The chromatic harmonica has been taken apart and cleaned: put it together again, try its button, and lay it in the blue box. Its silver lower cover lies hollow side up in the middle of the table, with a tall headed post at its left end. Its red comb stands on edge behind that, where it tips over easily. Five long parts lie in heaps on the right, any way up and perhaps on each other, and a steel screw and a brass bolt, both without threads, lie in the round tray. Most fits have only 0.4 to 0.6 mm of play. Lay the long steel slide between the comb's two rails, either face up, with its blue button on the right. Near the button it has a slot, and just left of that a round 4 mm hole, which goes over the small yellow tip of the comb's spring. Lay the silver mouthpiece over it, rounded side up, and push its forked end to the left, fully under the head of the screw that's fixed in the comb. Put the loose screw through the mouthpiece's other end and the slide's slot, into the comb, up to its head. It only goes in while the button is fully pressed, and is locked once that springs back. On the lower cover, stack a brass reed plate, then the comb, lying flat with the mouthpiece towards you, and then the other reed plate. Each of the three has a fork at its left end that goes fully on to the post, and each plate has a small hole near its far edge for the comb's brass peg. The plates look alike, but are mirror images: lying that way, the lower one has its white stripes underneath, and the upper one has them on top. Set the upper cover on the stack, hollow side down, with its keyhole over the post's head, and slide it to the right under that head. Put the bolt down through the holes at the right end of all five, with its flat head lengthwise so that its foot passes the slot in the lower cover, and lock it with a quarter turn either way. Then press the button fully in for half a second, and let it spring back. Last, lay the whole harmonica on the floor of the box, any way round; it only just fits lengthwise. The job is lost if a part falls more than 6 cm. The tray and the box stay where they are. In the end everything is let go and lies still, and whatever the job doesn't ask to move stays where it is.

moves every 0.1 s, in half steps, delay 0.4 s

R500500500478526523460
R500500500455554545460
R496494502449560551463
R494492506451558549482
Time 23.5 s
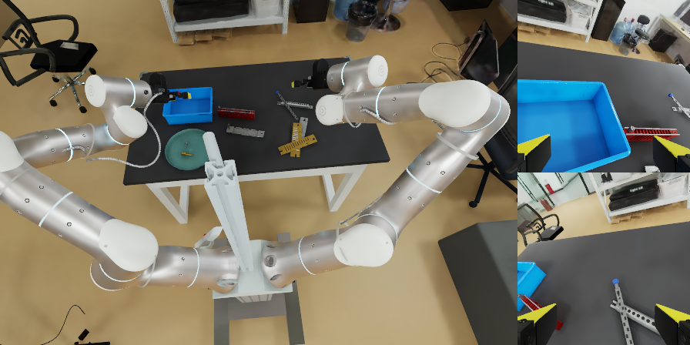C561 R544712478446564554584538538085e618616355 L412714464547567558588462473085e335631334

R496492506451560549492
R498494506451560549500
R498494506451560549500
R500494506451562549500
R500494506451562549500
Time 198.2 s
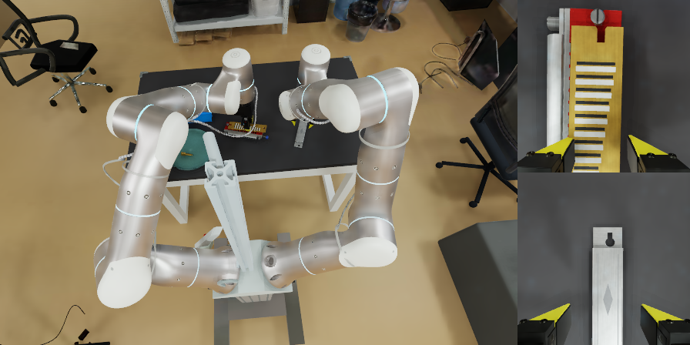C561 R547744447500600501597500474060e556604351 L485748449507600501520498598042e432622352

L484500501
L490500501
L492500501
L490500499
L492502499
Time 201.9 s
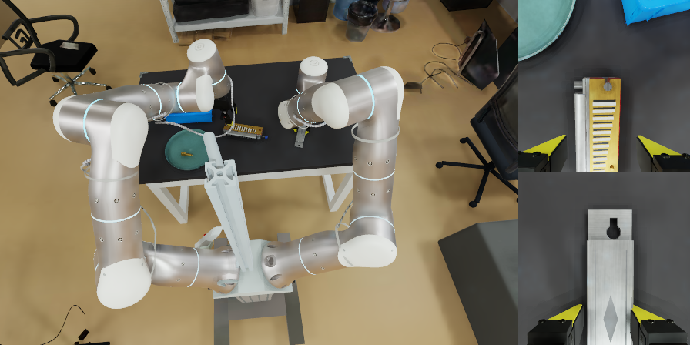C561 R547757447500600500597500474038e553610359 L466732447517598508520489597057e413609343

L449486489501496490500
L441484486503500488500
L425480485503498486500
L449486489501496490500
R502496498 L449488489503496488500
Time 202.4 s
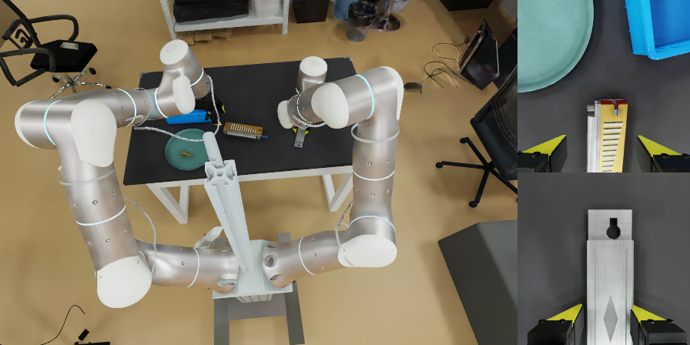C561 R547757447500600500597500474038e553610359 L454728444525596510519485597057e399605339

R502492498 L441486486505498486500
R502488498 L425484483503496484500
R502490500 L447488488501496488500
R502480500 L454488491503496484500
R502474500 L458490491505500482500
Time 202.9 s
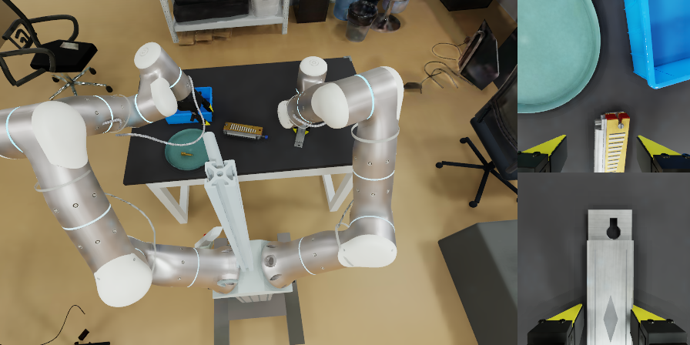C561 R547757447500600500597500474038e553610358 L441724442534593513519480596057e385604334

R502470504 L455492489503498480500
R502476502 L460494491503496484500e435516480
R502474502 L478496493503496490500
R502474502 L494498496
R502476502
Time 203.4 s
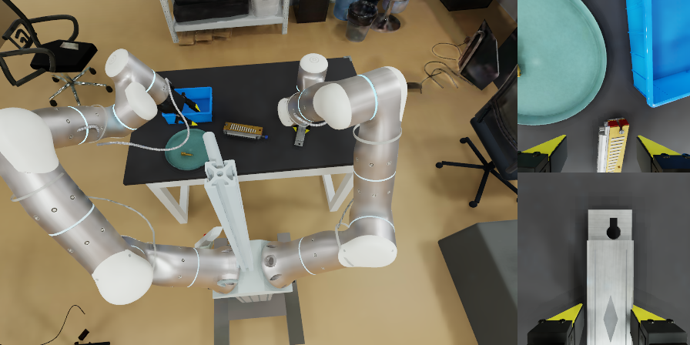C561 R547753447500600499597500474038e554608356 L428721440545588516516474595057e370604328

R502480502
R502482502
R502484502
R500484504
R500482504
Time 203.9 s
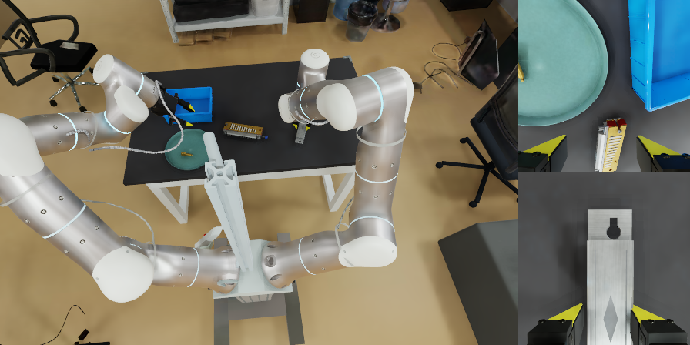C561 R547749447500600500597500474038e555606354 L425720439550585518513472595057e363606326

R502484502
R502490502
R502496502
hold
hold
